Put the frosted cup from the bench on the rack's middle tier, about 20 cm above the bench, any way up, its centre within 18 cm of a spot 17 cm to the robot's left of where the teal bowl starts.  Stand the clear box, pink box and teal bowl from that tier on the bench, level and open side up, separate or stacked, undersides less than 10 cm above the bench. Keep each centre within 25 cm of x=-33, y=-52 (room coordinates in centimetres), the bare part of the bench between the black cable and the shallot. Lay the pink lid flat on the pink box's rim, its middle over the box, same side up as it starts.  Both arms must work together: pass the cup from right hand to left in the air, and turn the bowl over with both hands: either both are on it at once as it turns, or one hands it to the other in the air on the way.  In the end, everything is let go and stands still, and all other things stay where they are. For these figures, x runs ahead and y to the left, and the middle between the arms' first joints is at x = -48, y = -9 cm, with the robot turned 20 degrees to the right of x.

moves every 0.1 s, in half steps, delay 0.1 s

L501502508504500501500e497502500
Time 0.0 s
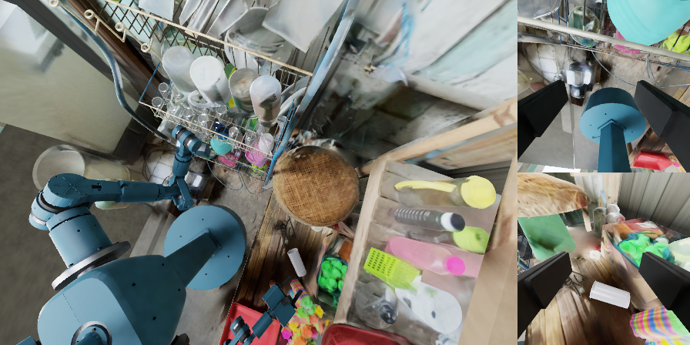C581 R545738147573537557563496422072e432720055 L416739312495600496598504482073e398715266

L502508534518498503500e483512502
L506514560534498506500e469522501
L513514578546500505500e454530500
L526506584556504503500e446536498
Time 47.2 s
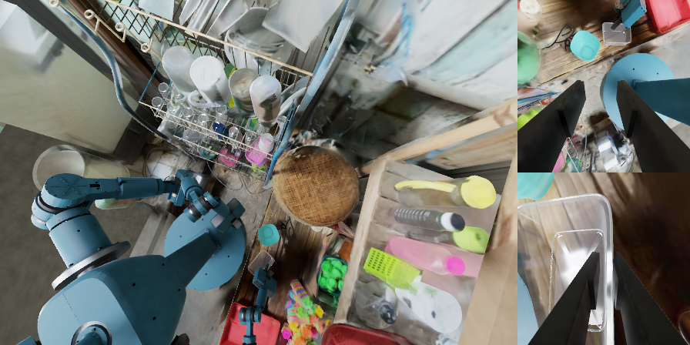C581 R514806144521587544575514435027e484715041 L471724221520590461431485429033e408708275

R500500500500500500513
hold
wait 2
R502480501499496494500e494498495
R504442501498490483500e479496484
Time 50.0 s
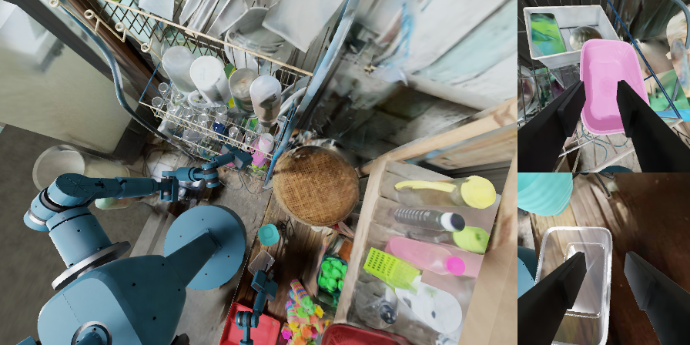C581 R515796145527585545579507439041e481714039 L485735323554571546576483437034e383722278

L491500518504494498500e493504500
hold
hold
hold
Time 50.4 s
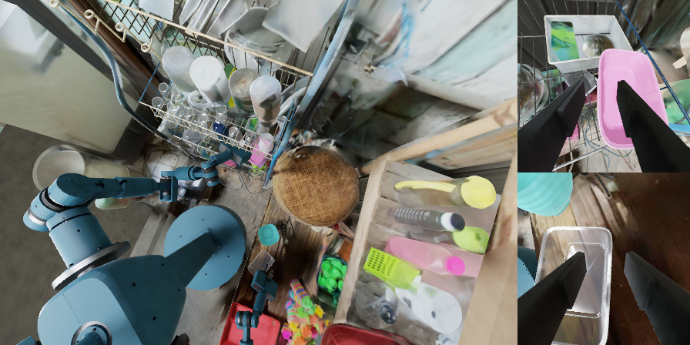C581 R515796145527585545579507439041e481714039 L484735325553570549578484439034e381723278

hold
L503514502501498498500e494504495
L512542507508494493500e478514486
L515564504512494491500e469520478
L508558496509498495500e473516479
L501530496e487508490
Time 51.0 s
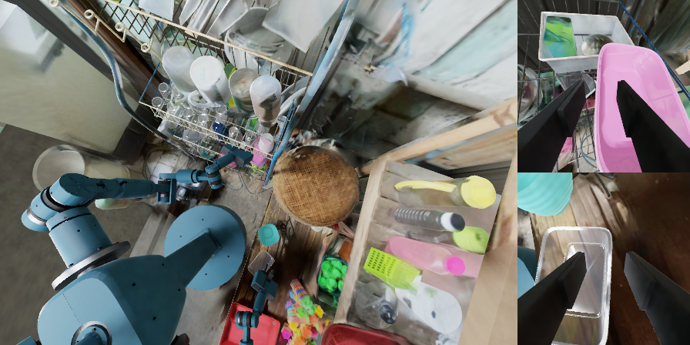C581 R515796145527585545579507439041e481714039 L487743326555564554579483441034e378725275

L500508500
L500500500
hold
hold
L500500500500500500466
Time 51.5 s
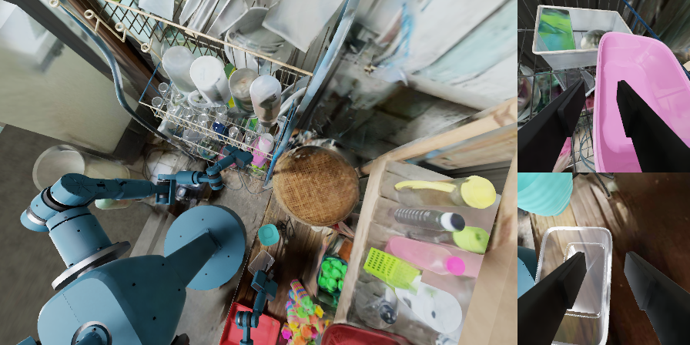C581 R515796145527585545579507439041e481714039 L487746326555563555579483441034e376726274

L500498500500500500466
L500498500500500500478
L500500500500500500494
hold
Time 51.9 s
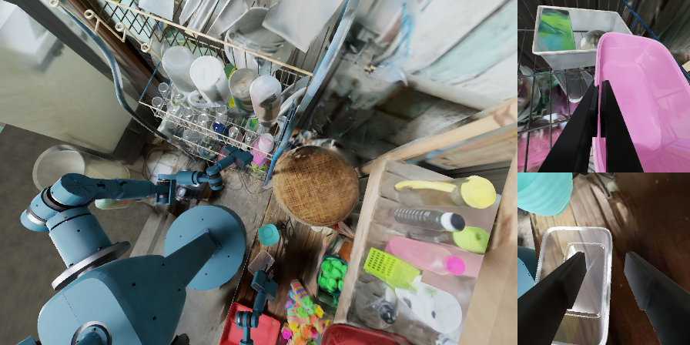C581 R515796145527585545579507439041e481714039 L487746326555563555579483441002e376726275

hold
L500490507507504500500e491500508
L497462523528518496499e461504531
L495428529554536496499e423504554
L490410507572550498499e395498573
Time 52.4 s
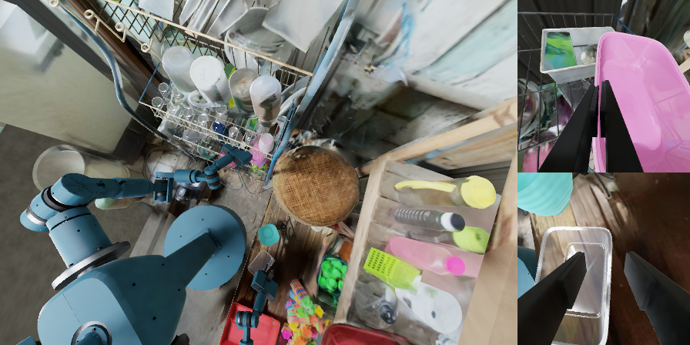C581 R515796145527585545579507439041e481714039 L487739329562553558572492431002e370726279

L487402467578560500499e379488581
L479416426579566503499e379476581
L473436401570564504499e388468573
L470464401555552504499e413468557
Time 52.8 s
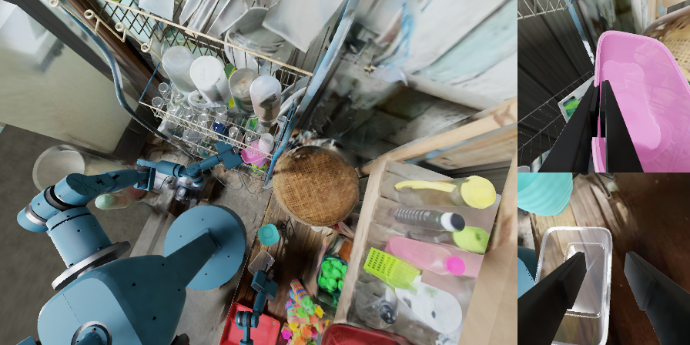C581 R515796145527585545579507439041e481714039 L485719319587521545535538414002e348724294

L477482432533532503499e449476534
L488496473513512503499e479490514
L498500496
hold
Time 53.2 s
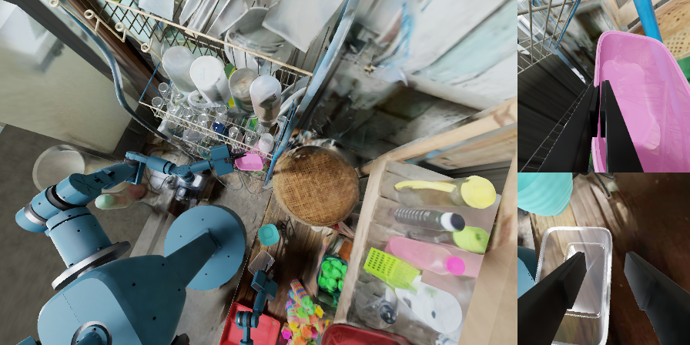C581 R515796145527585545579507439041e481714039 L481715308594515531518556419002e337721299

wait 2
L502544438492512507499e496514476
L500628300476536514499e486544423
L485666195464552518499e476560380
L484596308476532512499e484536422
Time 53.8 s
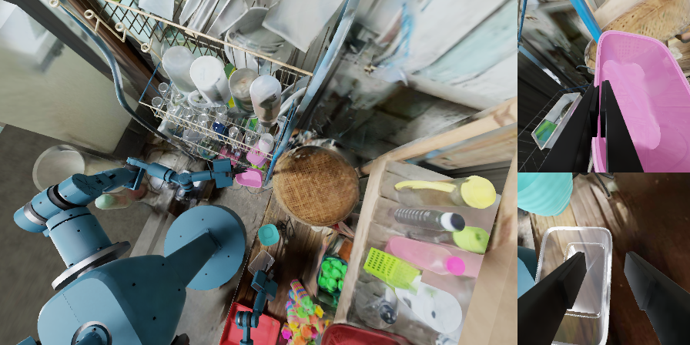C581 R515796145527585545579507439041e481714039 L481732280597523512499548412002e336725293

L485544385485518506499e491520450
L492522435493510502499e495510474
L495510474
hold
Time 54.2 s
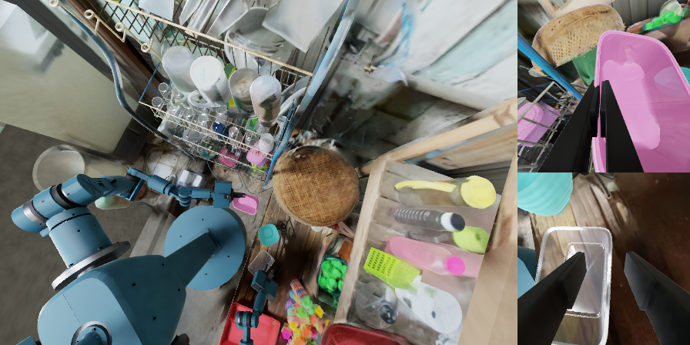C581 R515796145527585545579507439041e480714039 L479742256596528496485538409002e333730281

hold
hold
R493486545505494494500e494516524
R475444657520476480500e489552580
R447372782539458462500e485580647
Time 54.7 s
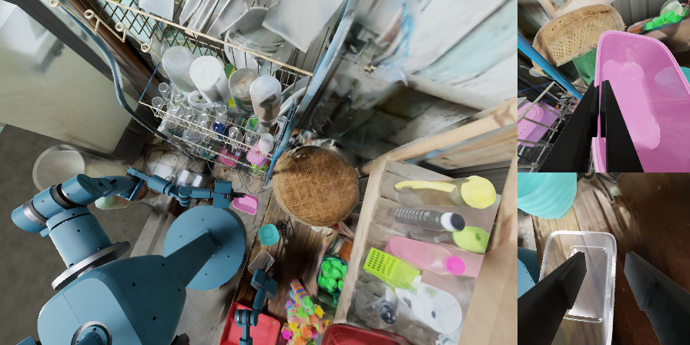C581 R514793153529582549582505443041e480717044 L478742256596528496485538409002e333730281

R462402693528474474500e491552604
R448358712533470467500e491546629
R415270783547458445500e490548687
R435332690536474467500e493528631
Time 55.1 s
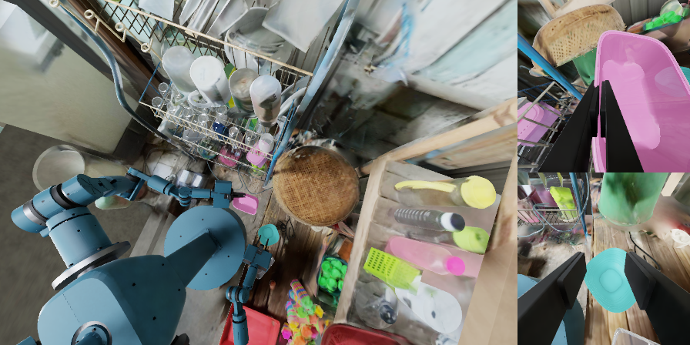C581 R500756213532551580595487471041e477729073 L478742256596528496485538409002e333730281

R441350629528482471500e495510602
R444358611523484470500e495506595
R465418562515490487500e497502553
R494486511
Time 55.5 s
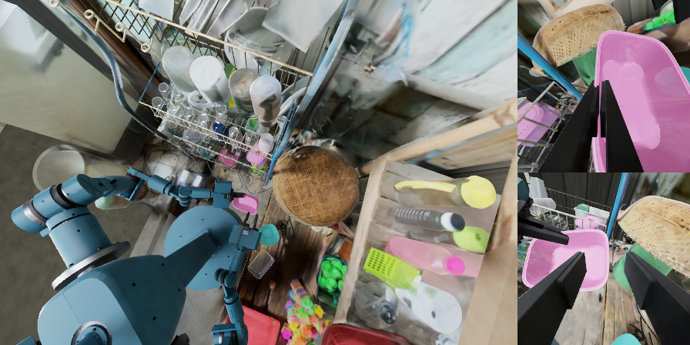C581 R490732233530534589595476478041e476732094 L479742256596528496485538409002e333730281

hold
hold
hold
R507512513e497500508
R522538540500500503500e493500522
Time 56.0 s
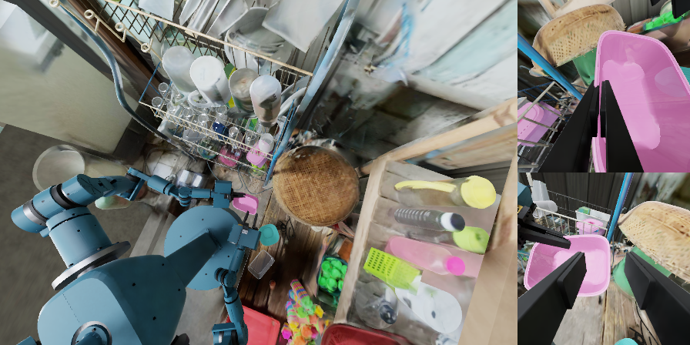C581 R491733234529533590594475478041e476732095 L479742256596528496485538409002e333730281

R531558554502500507500e492500534
R527550541501500506500e492500527
R512522517e496500512
R502502504
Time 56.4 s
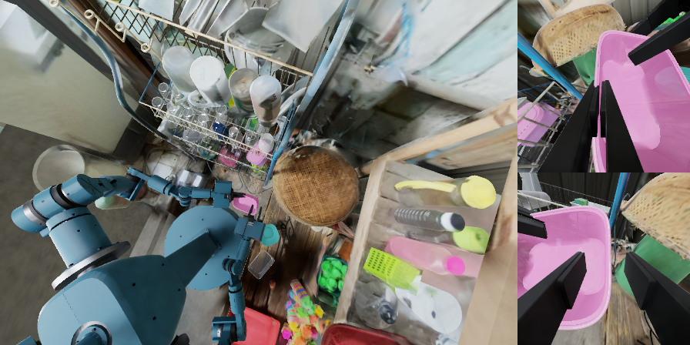C581 R496743241528534590595479478041e475732099 L479742256596528496485538409002e333730281

hold
hold
hold
R500498500500500500460
R500498500500500500460
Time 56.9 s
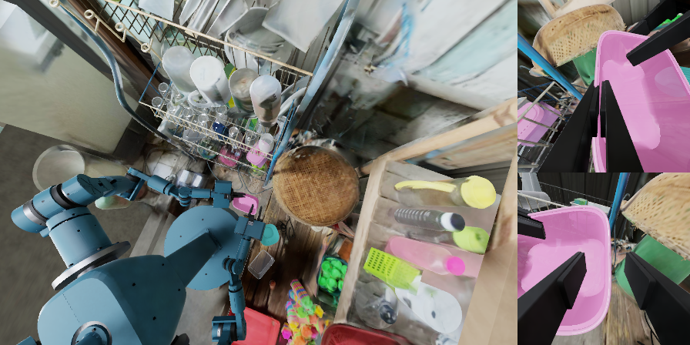C581 R496743242528534590595479478034e474732100 L479742256596528496485538409002e333730281

R500500500500500500471
R500500500500500500487
hold
hold
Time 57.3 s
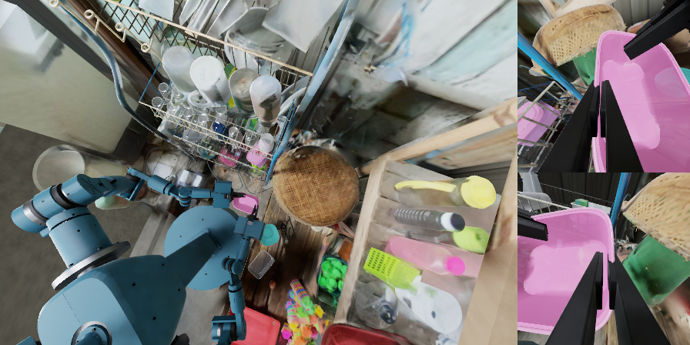C581 R495743242528534590595479478004e474732100 L479742256596528496485537408002e333730281

L500500500500500500540
L500498500500500500540
L500500500500500500534
L502500501500500500518
hold
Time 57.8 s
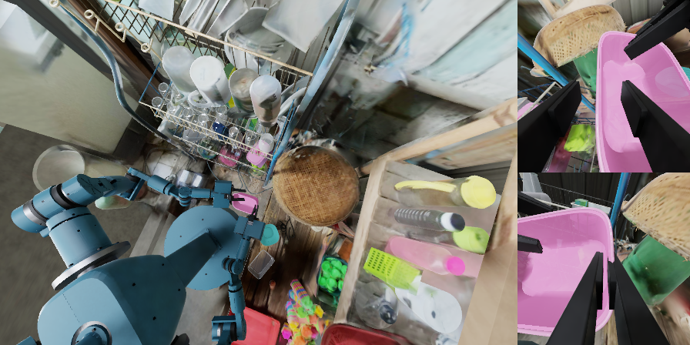C581 R495743242528534590595479478004e474732100 L479742256596528496485538409046e333729281

hold
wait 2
L492484494491506495500e486496505
L474448485479516489500e462488516
L467438487478518486500e457484520
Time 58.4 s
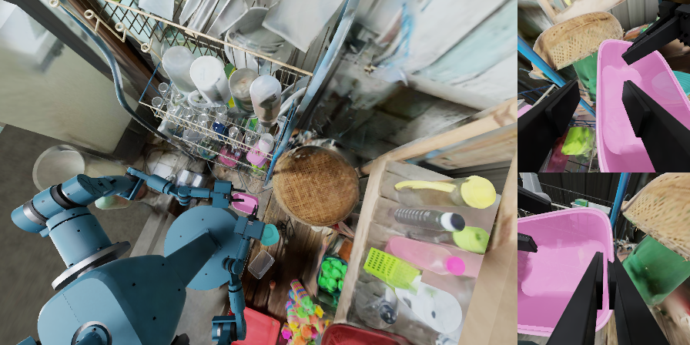C581 R495743242528534590595479478004e474732100 L476737254597523488481532407046e331729282

L482468497490508493500e477492510
L496496502
hold
hold
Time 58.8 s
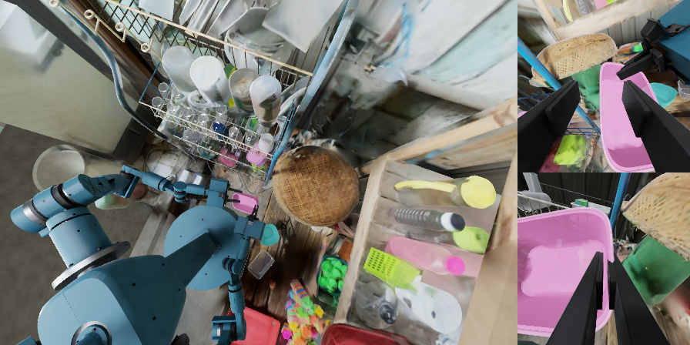C581 R495743242528534590595479478004e473732097 L474733254597519484479529407046e327727284

hold
R509520479498504506496e495502481
R530566422491514521496e483504437
R553620346485526536496e470500378
R562654275479538547496e458486331
R557660220474544550496e451464305
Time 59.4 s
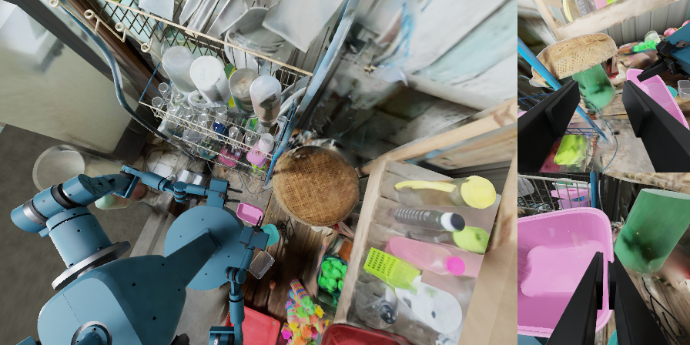C581 R505763213534549580592499462004e469729077 L474733254597519484479529407046e327727284

R543638195472546549497e450438300
R530604200473544542497e457418313
R518566234476538532497e469408340
R511532296483528522497e482418380
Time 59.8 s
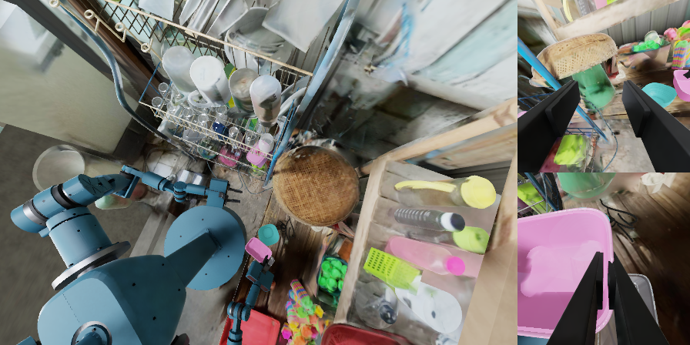C581 R512786152537574557572516433004e461718043 L474733254597519484479529407046e327727284

R504512377490516513497e491444430
R501504453495506504497e498478473
R499502492
hold
